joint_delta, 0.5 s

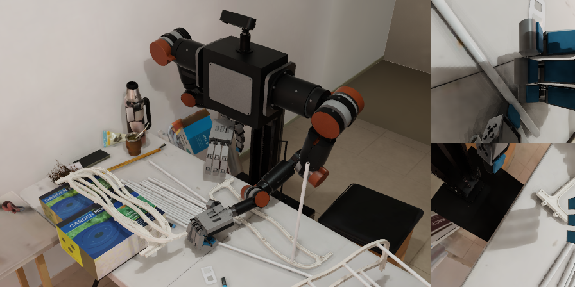R joints 81 -97 -17 87 -75 -80 -102, 48 -25 97, -24 -8 -97, -97 8 23, 141, tips -102 -34 149, -164 -200 127, -134 -218 125, -105 -236 123. L joints -78 -106 -82 78 -133 -17 -21, 471 191 14, 2 5 -100, 98 18 2, 0, tips -99 75 129, -84 91 118, -48 86 87, -23 101 77. Camera 1417 1106 1380, -62 -55 -56, -67 75 0

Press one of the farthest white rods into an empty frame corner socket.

R498504494488494499517501t500500500i500500500m500500500r501501501 L518590564588541516470500i500500500m500500500r500500500
